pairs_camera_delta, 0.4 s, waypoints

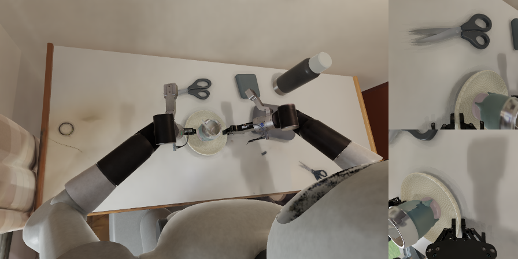R 134 12 938, -75 21 63, 66 12 74, 10. L -35 13 880, 19 4 98, 98 -12 -18, 10. Camera 850, 31 -24 -92

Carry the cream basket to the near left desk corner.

R: position x=+7 y=-7 z=-35 rotation rx=+0.0 ry=+0.1 rz=+0.1 grip=-10 | L: position x=+6 y=-8 z=-35 rotation rx=-0.1 ry=-0.1 rz=+0.0 grip=-10
